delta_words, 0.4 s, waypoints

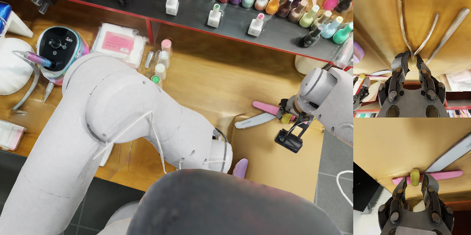R 343 910 233, 0 100 0, -86 0 51, 39. L 71 917 129, 3 98 18, -99 0 16, 17. Camera 931, 0 97 24, 100 0 0

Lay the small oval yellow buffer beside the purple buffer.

R left 1 away 1 tipaway 0 close 39 L right 1 up 1 away 1 tipaway 0 open 16
